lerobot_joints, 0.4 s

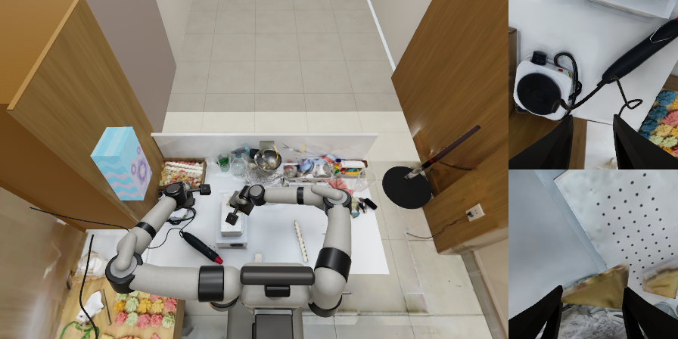R joints -76 14 -84 -102 -12 18 -72, 351 114 202, 1 0 -100, 46 89 0, 47. L joints -86 84 -85 -115 12 34 -67, 341 344 285, 0 0 -100, -97 -26 0, 33. Camera -111 47 1346, 50 2 -86, 1 -100 -1
{"right_j1.pos": -76.2, "right_j2.pos": 13.8, "right_j3.pos": -83.6, "right_j4.pos": -101.6, "right_j5.pos": -11.9, "right_j6.pos": 18.3, "right_j7.pos": -72.4, "right_grip.pos": 53, "left_j1.pos": -86.2, "left_j2.pos": 84.0, "left_j3.pos": -85.1, "left_j4.pos": -115.0, "left_j5.pos": 11.8, "left_j6.pos": 33.8, "left_j7.pos": -67.1, "left_grip.pos": 37}

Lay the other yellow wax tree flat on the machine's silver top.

{"right_j1.pos": -74.2, "right_j2.pos": 4.6, "right_j3.pos": -82.8, "right_j4.pos": -94.9, "right_j5.pos": -12.3, "right_j6.pos": 21.6, "right_j7.pos": -73.8, "right_grip.pos": 51, "left_j1.pos": -86.2, "left_j2.pos": 84.0, "left_j3.pos": -85.1, "left_j4.pos": -115.0, "left_j5.pos": 11.8, "left_j6.pos": 33.8, "left_j7.pos": -67.1, "left_grip.pos": 37}
